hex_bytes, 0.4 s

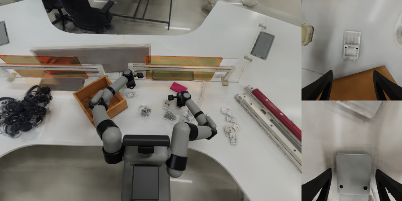R 268 1211 640, 0 100 0, 3 0 100, 61. L -134 1076 725, 8 100 4, 33 1 -94, 57. Camera 1229, 2 88 48, 100 -2 0

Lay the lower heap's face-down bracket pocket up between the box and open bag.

8177F77FE80B8067F550B80480180382F8007FB5B0
